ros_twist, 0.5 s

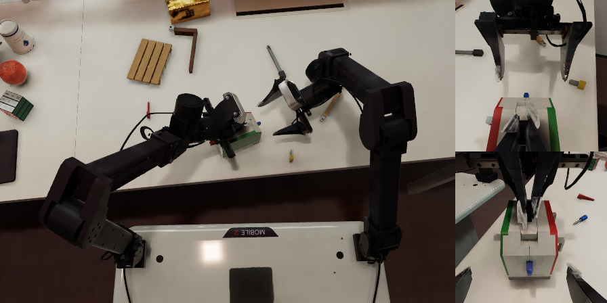R 337 -65 89, -36 88 -32, 93 38 0, 86. L 314 13 110, 33 -81 -49, -92 -38 0, 8. Camera -36 55 902, 33 0 -95, -3 -100 -1

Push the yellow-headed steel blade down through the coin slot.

right_twist: {linear: {x: 0.000, y: 0.000, z: 0.000}, angular: {x: 0.00, y: 0.00, z: 0.00}}
right_gripper: {position: 0.088}
left_twist: {linear: {x: -0.001, y: 0.001, z: 0.000}, angular: {x: 0.01, y: 0.01, z: 0.00}}
left_gripper: {position: 0.020}
